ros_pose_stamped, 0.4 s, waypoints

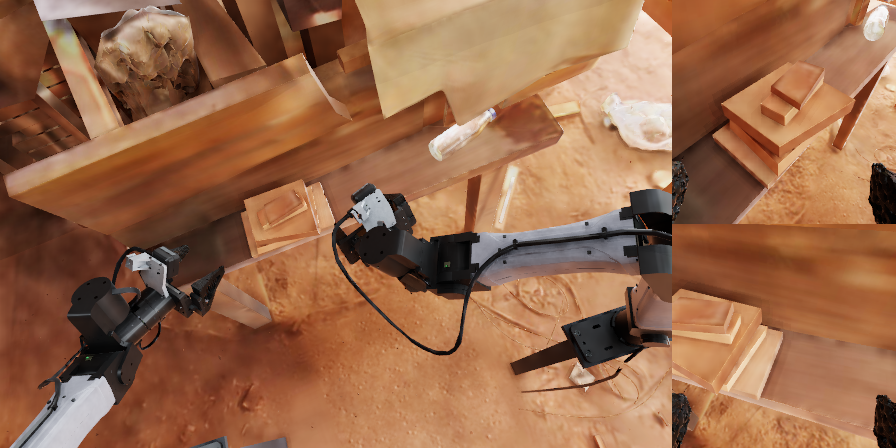R 319 -36 154, 88 26 -40, 31 -95 6, 93. L 328 270 151, 62 -70 -36, -74 -67 5, 90. Camera -11 10 839, 43 0 -90, -28 -95 -13
right_pose: {position: {x: 0.3195, y: -0.0361, z: 0.1537}, orientation: {x: -0.825, y: -0.148, z: -0.542, w: 0.060}}
right_gripper: {position: 0.0928}
left_pose: {position: {x: 0.3281, y: 0.2696, z: 0.1511}, orientation: {x: 0.759, y: -0.319, z: 0.510, w: 0.248}}
left_gripper: {position: 0.0903}

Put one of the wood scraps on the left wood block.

finished: true
